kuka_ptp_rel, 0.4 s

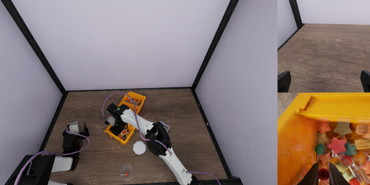R joints 45 142 129 -70 -16 -12, 325 87 41, -13 27 -95, 83 -50 -25, 12. L joints -4 89 13 62 -16 -2, 361 331 97, 95 21 -23, 20 -98 -5, 87. Camera -55 -30 873, 66 -5 -75, -5 -100 1

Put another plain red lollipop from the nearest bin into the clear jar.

R: PTP_REL {A1 -1.65, A2 -3.27, A3 7.57, A4 -8.02, A5 -0.12, A6 -1.71}
R: GRIP(10.1)
L: GRIP(87.6)
